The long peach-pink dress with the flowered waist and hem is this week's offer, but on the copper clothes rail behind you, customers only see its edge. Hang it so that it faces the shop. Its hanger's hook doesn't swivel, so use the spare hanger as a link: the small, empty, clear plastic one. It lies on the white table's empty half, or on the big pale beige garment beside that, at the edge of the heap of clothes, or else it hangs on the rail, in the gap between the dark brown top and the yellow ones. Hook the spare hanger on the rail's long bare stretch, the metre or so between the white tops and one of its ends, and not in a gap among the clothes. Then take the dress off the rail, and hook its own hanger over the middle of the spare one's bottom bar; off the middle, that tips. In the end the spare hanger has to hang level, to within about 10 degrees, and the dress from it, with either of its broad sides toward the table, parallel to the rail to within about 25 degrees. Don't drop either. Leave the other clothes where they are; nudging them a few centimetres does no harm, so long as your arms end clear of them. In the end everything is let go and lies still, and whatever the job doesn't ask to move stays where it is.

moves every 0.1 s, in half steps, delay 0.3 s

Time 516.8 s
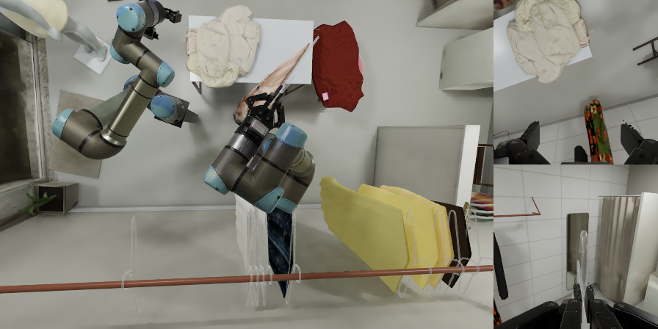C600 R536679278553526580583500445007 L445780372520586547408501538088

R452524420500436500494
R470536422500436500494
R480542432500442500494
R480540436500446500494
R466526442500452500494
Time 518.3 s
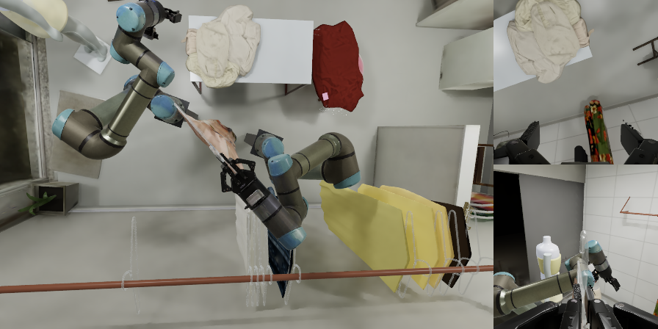C600 R493686231432526568571500571007 L445780372520586547408501538088

R441596408502446500494
R438606414500454500494
R438606420500458502494
R435608423500462500494
R433606423500464500494
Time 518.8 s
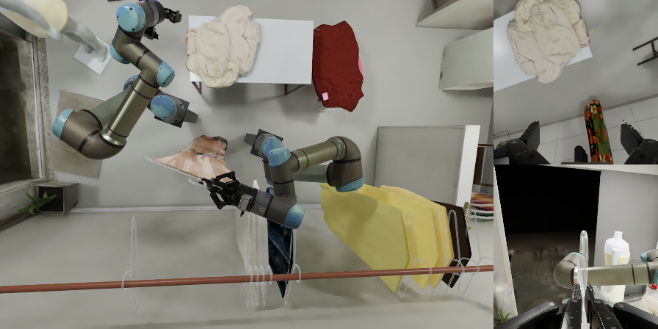C600 R479704209408526529530500595007 L445780372520586547408501538088

R427598420500462500494
R422592413500460500494
R418572402500454500494
R416560392500450500494
R417540384500446502494
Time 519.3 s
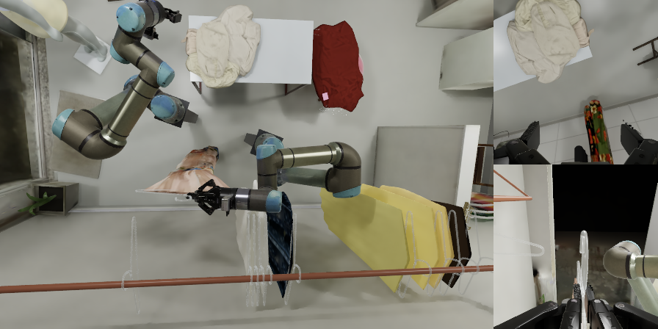C600 R463728190403526499499500600007 L445780372520586547408501538088

R417532380500444500494
R420518376500446500494
R423508373500448500494
R436500367500466502494
R444494364500482502494
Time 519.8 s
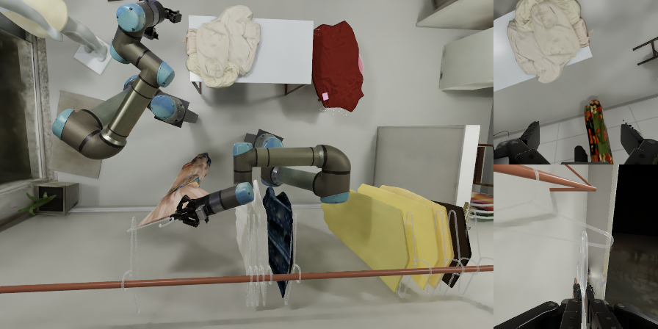C600 R445740164412526461460500591007 L445780372520586547408501538088

R463488389500510502494
R472488419500524500494
R487490455500530500494
R488494470500524500494
R492498487500516502494
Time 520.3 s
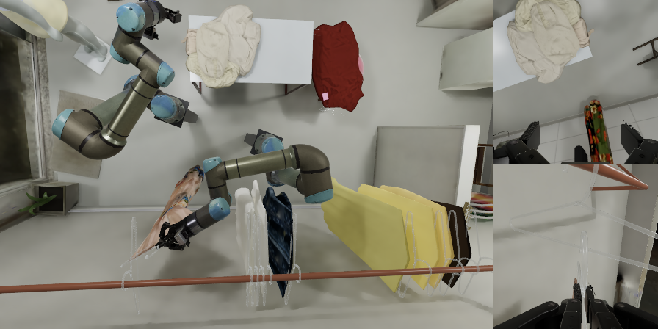C600 R432740137419526448446500584007 L445780372520586547408501538088

R495498491500512502494
R496498497
R498496498
R498494500
R500494500
